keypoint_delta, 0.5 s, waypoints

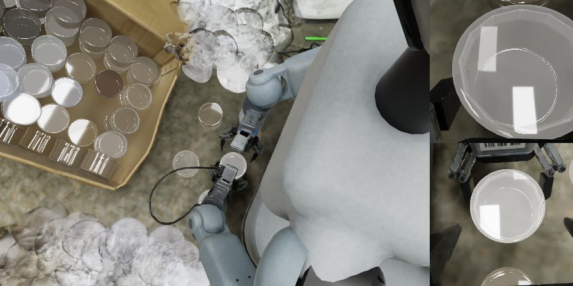R 71 993 191, -20 87 -46, -91 0 41, 101. L 65 1065 171, 29 71 65, 91 0 -41, 92. Camera 1085, 0 97 23, 100 0 0

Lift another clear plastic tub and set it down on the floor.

R493536474503501498495500502 L500500503487501505510500494
